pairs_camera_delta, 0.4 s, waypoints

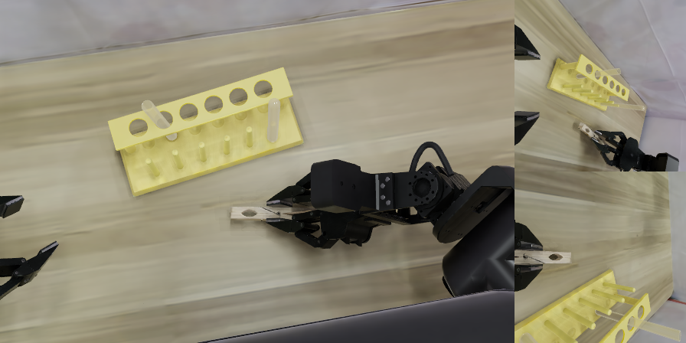R 29 51 907, -77 12 63, 2 -98 22, 15. L -245 62 794, 64 -37 67, 62 77 -17, 57. Camera 941, 0 -21 -98

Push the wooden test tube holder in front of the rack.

R: position x=-56 y=+11 z=+2 rotation rx=+0.3 ry=-2.1 rz=-9.6 grip=-15 | L: position x=+0 y=+0 z=+0 grip=+1
